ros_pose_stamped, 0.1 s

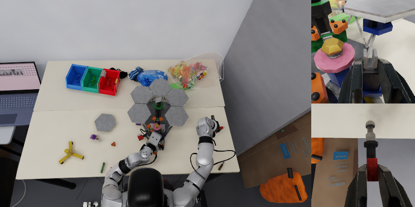R 364 -379 101, 12 -66 -75, 99 15 3, 12. L 336 -72 121, 81 -53 -26, -55 -84 -1, 16. Camera -16 -21 1102, 47 -2 -88, -1 -100 1
right_pose: {position: {x: 0.3644, y: -0.3787, z: 0.1005}, orientation: {x: 0.614, y: 0.704, z: -0.221, w: 0.280}}
right_gripper: {position: 0.0118}
left_pose: {position: {x: 0.3364, y: -0.0723, z: 0.1209}, orientation: {x: 0.760, y: -0.230, z: 0.583, w: 0.171}}
left_gripper: {position: 0.0159}

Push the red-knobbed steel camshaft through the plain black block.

right_pose: {position: {x: 0.3594, y: -0.3547, z: 0.0991}, orientation: {x: 0.654, y: 0.707, z: -0.132, w: 0.232}}
right_gripper: {position: 0.0000}
left_pose: {position: {x: 0.3354, y: -0.0723, z: 0.1249}, orientation: {x: 0.760, y: -0.230, z: 0.583, w: 0.175}}
left_gripper: {position: 0.0000}
